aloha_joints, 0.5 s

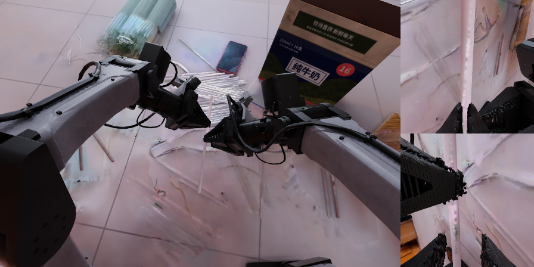R joints 8 91 58 -35 -49 30, 309 -45 124, 13 78 -61, -15 -59 -79, 31. L joints -17 116 89 -50 53 -16, 358 -34 124, -13 -80 -58, -8 -58 81, 6. Camera 119 -1 570, 43 -3 -90, -3 -100 2
[-0.299, 2.024, 1.552, -0.880, 0.928, -0.276, 0.06, 0.148, 1.590, 1.013, -0.618, -0.857, 0.531, 0.33]

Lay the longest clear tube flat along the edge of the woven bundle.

[-0.302, 2.027, 1.558, -0.884, 0.931, -0.271, 0.01, 0.156, 1.583, 0.979, -0.552, -0.887, 0.543, 0.34]
